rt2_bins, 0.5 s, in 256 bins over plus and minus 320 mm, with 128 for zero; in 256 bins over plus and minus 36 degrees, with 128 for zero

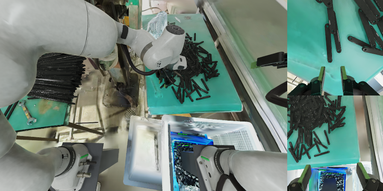R 346 -447 375, 45 -3 -89, 0 -100 3, 91. L 426 -114 112, -3 -4 -100, -71 -70 5, 36. Camera 67 6 690, 43 0 -90, 1 -100 0

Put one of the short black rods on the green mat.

0 128 128 128 128 128 128 0 128 128 128 127 128 127 155
